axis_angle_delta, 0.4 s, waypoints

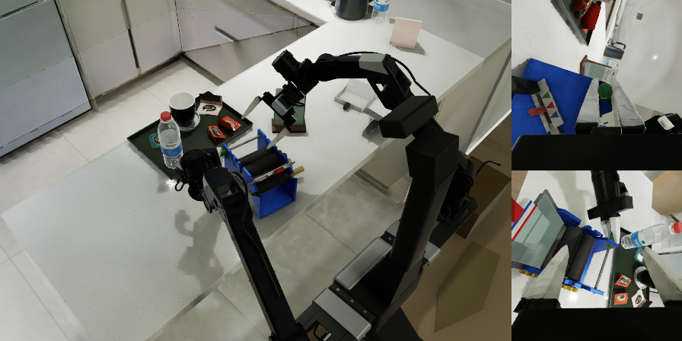R 462 -13 218, 19 80 -57, 84 17 52, 98. L 538 68 122, 55 -80 -25, 35 -5 94, 15. Camera -235 649 1148, 48 -45 -75, -69 -73 0

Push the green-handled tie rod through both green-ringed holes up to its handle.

right position: 0.0 0.0 0.0; rotation: 0.30 -0.66 -0.69 0.4; gripper: 9.9
left position: 0.0 -0.1 -0.1; rotation: -0.19 -0.98 0.03 15.3; gripper: 0.0
